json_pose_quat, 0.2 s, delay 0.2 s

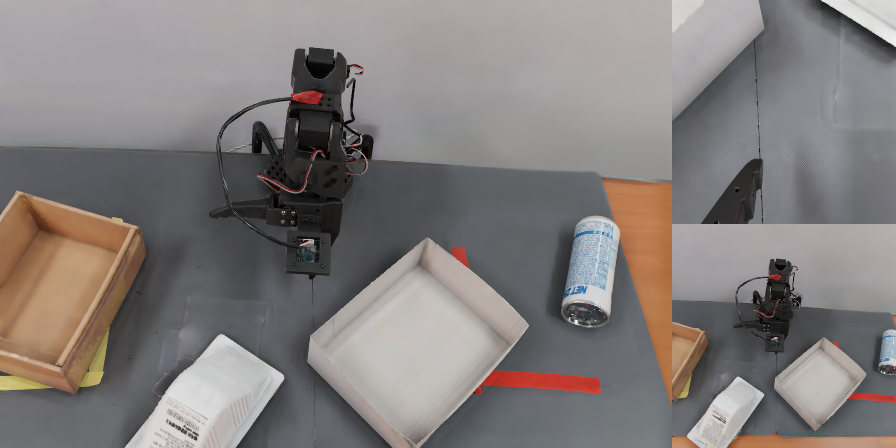R 132 -18 58, 54 -4 -84, -3 -100 3, 114. Camera 492 -42 686, -55 9 -83, 3 100 9
{"arm": {"position": [0.132, -0.018, 0.058], "rotation": [0.018, 0.959, -0.008, 0.282], "gripper": 0.114}}

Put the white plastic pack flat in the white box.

{"arm": {"position": [0.173, -0.032, 0.078], "rotation": [0.010, 0.961, -0.075, 0.266], "gripper": 0.103}}
